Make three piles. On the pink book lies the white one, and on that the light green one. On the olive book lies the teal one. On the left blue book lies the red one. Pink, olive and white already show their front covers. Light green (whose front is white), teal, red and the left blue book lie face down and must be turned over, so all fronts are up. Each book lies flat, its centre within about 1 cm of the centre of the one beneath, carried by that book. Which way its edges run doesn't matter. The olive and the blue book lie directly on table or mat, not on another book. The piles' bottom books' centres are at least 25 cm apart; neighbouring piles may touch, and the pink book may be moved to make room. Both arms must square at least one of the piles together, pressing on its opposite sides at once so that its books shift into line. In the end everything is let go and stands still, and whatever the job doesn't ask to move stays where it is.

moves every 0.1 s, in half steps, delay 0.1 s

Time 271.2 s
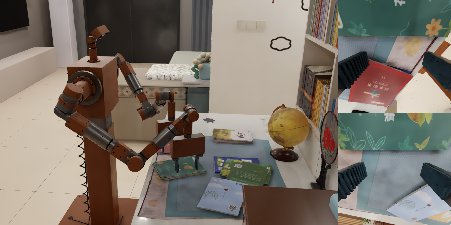C520 R524705620499600500595501530088e470681594 L506706675500600500405500469088e481673737 E500552

R500496502
hold
hold
hold
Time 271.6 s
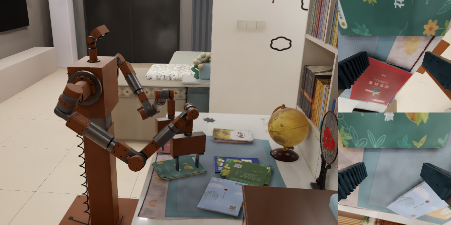C520 R525704619499600501595500530088e471680595 L506705675500600499405500469088e481672736 E500552

hold
hold
hold
hold
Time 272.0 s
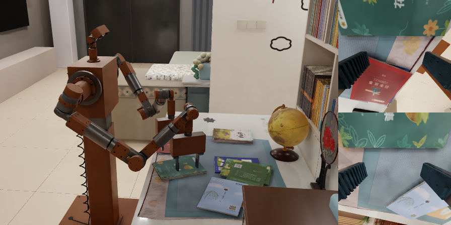C520 R525704619499600501595500530088e471680595 L506705675500600499405500469088e481672736 E500552

hold
hold
hold
hold
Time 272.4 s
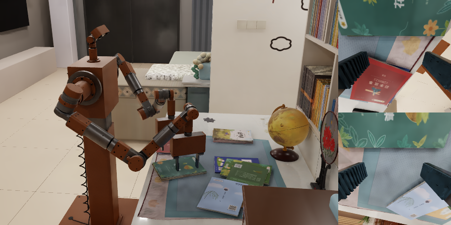C520 R525704619499600501595500530088e471680595 L506705675500600499405500469088e481672736 E500552

hold
hold
hold
hold
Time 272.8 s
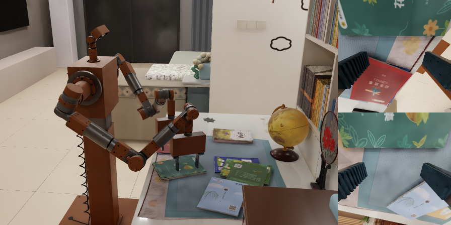C520 R525704619499600501595500530088e471680595 L506705675500600499405500469088e481672736 E500552

done
